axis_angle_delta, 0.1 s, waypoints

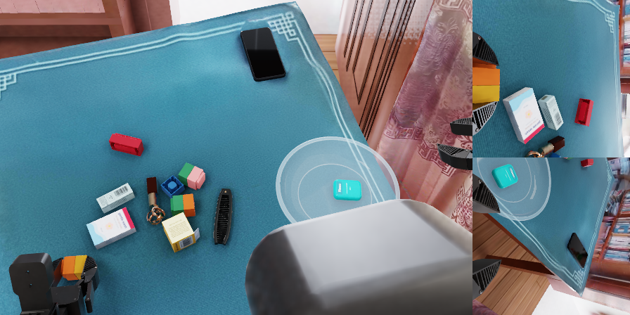R 388 -406 129, 69 50 -51, 59 -81 0, 54. L 381 286 35, 79 -17 -60, -21 -98 0, 41. Camera 12 102 870, 51 -15 -85, -28 -96 0

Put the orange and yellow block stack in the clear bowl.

right position: 0.0 0.1 0.0; rotation: 0.18 0.07 0.98 0.3; gripper: 5.4
left position: 0.3 -0.4 2.2; rotation: 0.68 -0.73 -0.06 0.4; gripper: 3.2
